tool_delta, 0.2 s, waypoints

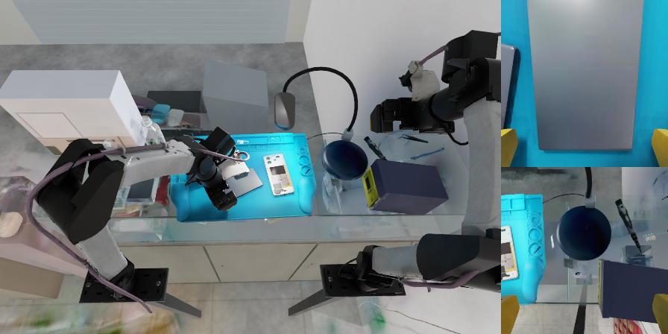R 344 461 402, -3 88 47, 100 2 3, 94. L -74 732 372, 22 97 11, 48 -1 -88, 93. Camera 762, 1 85 52, 100 -2 0

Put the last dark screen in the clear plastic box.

R500500500500500500501 L496500512500498501501
